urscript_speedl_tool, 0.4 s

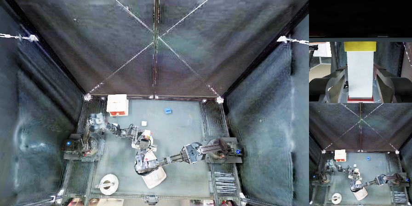R -32 924 229, 16 25 96, -99 -2 17, 36. L -34 1084 242, 98 10 -15, 15 0 99, 43. Camera 1144, 2 90 44, 100 -2 0

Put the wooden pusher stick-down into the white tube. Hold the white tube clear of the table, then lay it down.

speedl(in_tool([0.093, -0.012, 0.030, -0.04, -0.16, 0.05]), a=5) # right
rq_move(255) # right
speedl(in_tool([0.000, 0.000, 0.000, 0.00, 0.00, 0.00]), a=5) # left
rq_move(255) # left
